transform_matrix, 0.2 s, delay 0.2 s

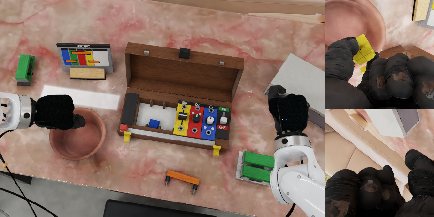R 467 -288 186, 54 3 -84, -84 -4 -55, 35, tips 8 -122 200, 5 -171 199, 8 -122 129, 21 -120 123, 31 -118 111. L 352 283 119, -2 1 -100, 55 -83 -2, 31, tips -9 121 189, -10 167 192, -1 122 126, 9 123 120, 18 125 101. Camera 85 -24 957, 38 6 -93, 15 -99 0
right matrix: 0.054 -0.837 0.544 0.467 -0.999 -0.042 0.034 -0.288 -0.006 -0.545 -0.838 0.186; gripper: 0.035; thumb: 0.008 -0.122 0.200; index: 0.005 -0.171 0.199; middle: 0.008 -0.122 0.129; ring: 0.021 -0.120 0.123; little: 0.031 -0.118 0.111
left matrix: 0.835 0.550 -0.023 0.352 0.551 -0.835 0.012 0.283 -0.012 -0.023 -1.000 0.119; gripper: 0.031; thumb: -0.009 0.121 0.189; index: -0.010 0.167 0.192; middle: -0.001 0.122 0.126; ring: 0.009 0.123 0.120; little: 0.018 0.125 0.101

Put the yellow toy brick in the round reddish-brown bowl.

right matrix: 0.054 -0.837 0.544 0.467 -0.999 -0.043 0.034 -0.288 -0.005 -0.545 -0.839 0.186; gripper: 0.038; index: 0.006 -0.171 0.199
left matrix: 0.835 0.550 -0.022 0.353 0.550 -0.835 0.010 0.283 -0.013 -0.020 -1.000 0.093; gripper: 0.021
